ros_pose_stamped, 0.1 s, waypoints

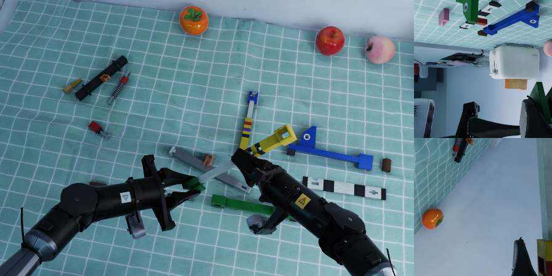R 304 -16 267, 59 77 -24, -23 45 86, 35. L 254 76 211, 41 -79 -46, 89 46 1, 23. Camera -5 3 1022, 41 6 -91, 15 -99 0
right_pose: {position: {x: 0.3042, y: -0.0164, z: 0.2666}, orientation: {x: 0.072, y: 0.783, z: 0.522, w: 0.332}}
right_gripper: {position: 0.0348}
left_pose: {position: {x: 0.2538, y: 0.0758, z: 0.2114}, orientation: {x: 0.444, y: 0.730, z: -0.268, w: 0.446}}
left_gripper: {position: 0.0233}

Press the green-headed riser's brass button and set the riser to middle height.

right_pose: {position: {x: 0.3042, y: -0.0171, z: 0.2670}, orientation: {x: 0.071, y: 0.783, z: 0.520, w: 0.334}}
right_gripper: {position: 0.0000}
left_pose: {position: {x: 0.2537, y: 0.0751, z: 0.2114}, orientation: {x: 0.443, y: 0.730, z: -0.268, w: 0.446}}
left_gripper: {position: 0.0000}
